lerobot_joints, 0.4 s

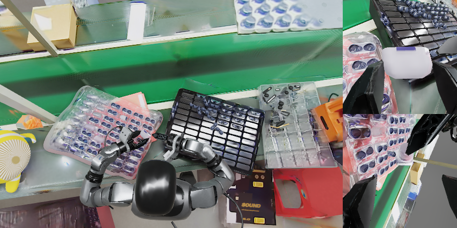R joints -28 -36 25 -28 -40 -26 43, 231 34 190, 29 87 -40, 6 41 91, 70. L joints 3 55 16 -38 -71 52 -16, 241 104 166, 55 -73 -40, -64 -68 36, 52. Camera 42 -28 1139, 30 1 -95, 3 -100 0
{"right_j1.pos": -27.6, "right_j2.pos": -35.8, "right_j3.pos": 24.6, "right_j4.pos": -27.7, "right_j5.pos": -39.8, "right_j6.pos": -26.4, "right_j7.pos": 43.1, "right_grip.pos": 88, "left_j1.pos": 3.1, "left_j2.pos": 54.9, "left_j3.pos": 15.7, "left_j4.pos": -38.3, "left_j5.pos": -71.5, "left_j6.pos": 51.9, "left_j7.pos": -15.9, "left_grip.pos": 66}

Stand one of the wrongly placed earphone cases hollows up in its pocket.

{"right_j1.pos": -27.7, "right_j2.pos": -35.7, "right_j3.pos": 24.9, "right_j4.pos": -27.5, "right_j5.pos": -39.7, "right_j6.pos": -26.4, "right_j7.pos": 43.2, "right_grip.pos": 88, "left_j1.pos": 3.2, "left_j2.pos": 54.7, "left_j3.pos": 15.4, "left_j4.pos": -39.0, "left_j5.pos": -71.4, "left_j6.pos": 51.4, "left_j7.pos": -16.3, "left_grip.pos": 52}
